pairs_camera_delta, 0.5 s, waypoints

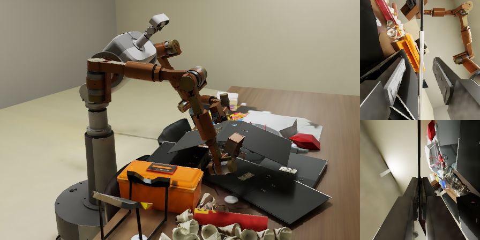R 256 110 1636, 47 -25 85, -28 87 41, 2. L 180 24 1977, -32 33 -89, -36 -91 -20, 29. Base. Camera 902, 0 -94 -34

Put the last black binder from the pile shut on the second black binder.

R: position x=+0 y=+1 z=+0 rotation rx=-0.6 ry=+0.2 rz=-0.7 grip=-2 | L: position x=-12 y=+10 z=-26 rotation rx=+0.3 ry=+0.6 rz=+0.1 grip=+1 | base forward=+0 left=+0 turn_left=+0.0
